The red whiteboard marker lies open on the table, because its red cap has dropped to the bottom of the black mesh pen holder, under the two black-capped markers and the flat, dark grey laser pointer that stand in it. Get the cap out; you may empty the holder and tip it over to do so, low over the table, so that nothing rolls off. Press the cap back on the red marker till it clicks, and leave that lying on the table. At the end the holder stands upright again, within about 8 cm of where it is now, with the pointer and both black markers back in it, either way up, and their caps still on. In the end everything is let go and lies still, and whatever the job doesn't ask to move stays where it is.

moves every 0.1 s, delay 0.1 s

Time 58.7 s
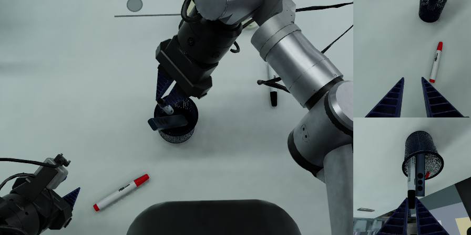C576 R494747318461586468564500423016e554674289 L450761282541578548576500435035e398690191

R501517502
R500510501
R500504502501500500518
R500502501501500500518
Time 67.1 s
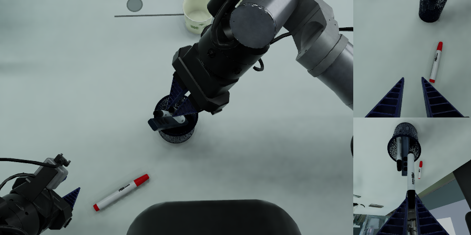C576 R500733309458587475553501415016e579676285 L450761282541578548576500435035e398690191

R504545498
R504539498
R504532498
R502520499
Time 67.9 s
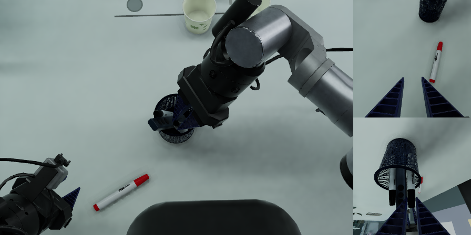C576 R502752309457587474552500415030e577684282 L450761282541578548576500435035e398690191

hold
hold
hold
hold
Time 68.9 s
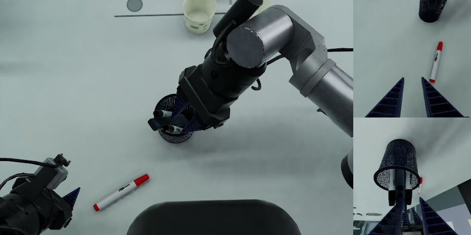C576 R503750309458587474552500415032e578682282 L450761282541578548576500435035e398690191

R521472513504500494500
R531474520510500485538
R538479524514499477538
R540481524516498474525
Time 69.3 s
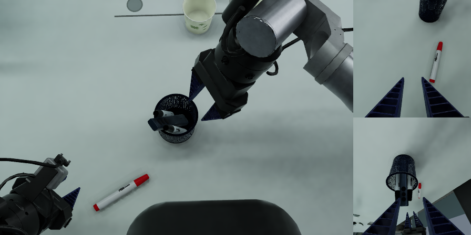C576 R516741317477596486551500414064e581674285 L450761282541578548576500435035e398690191

R541484524516498473507
R530488516512498480500
R518492510507499487500
R509497504503500494500
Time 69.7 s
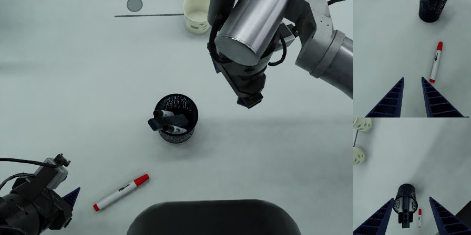C576 R529736325506600504552500415070e580665287 L450761282541578548576500435035e398690191

R501498501
hold
hold
hold
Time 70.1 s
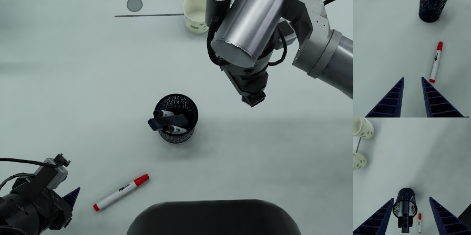C576 R529736325507600504552500415070e580665288 L450761282541578548576500435035e398690191

hold
hold
hold
hold
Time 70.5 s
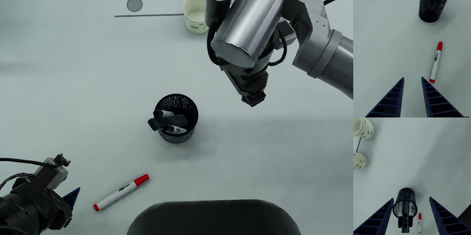C576 R529736325507600504552500415070e580665288 L450761282541578548576500435035e398690191

hold
hold
hold
hold
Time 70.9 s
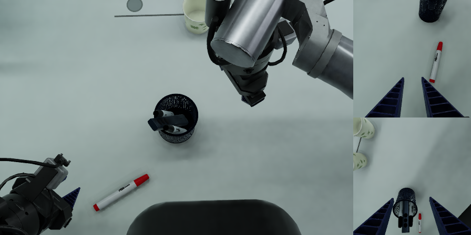C576 R529736325507600504552500415070e580664288 L450761282541578548576500435035e398690191

hold
hold
hold
hold
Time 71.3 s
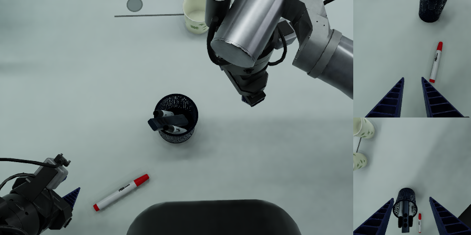C576 R529736325507600504552500415070e580664288 L450761282541578548576500435035e398690191

done
